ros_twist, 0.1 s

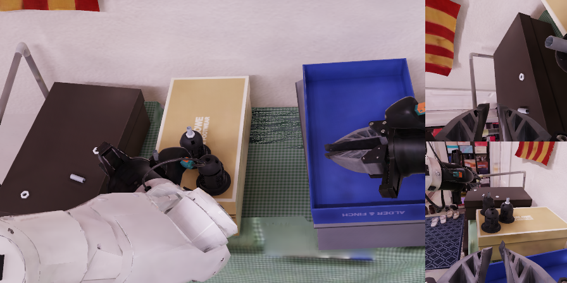R 552 -2 213, 17 93 -34, 98 -18 -1, 15. L 557 337 193, 69 65 -32, -12 -33 -94, 16. Camera -2 3 957, 61 18 -78, 11 -98 -14

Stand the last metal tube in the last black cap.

right_twist: {linear: {x: 0.000, y: 0.000, z: 0.000}, angular: {x: 0.00, y: 0.00, z: 0.00}}
right_gripper: {position: 0.015}
left_twist: {linear: {x: 0.006, y: 0.023, z: 0.004}, angular: {x: -0.49, y: -0.23, z: 0.43}}
left_gripper: {position: 0.017}
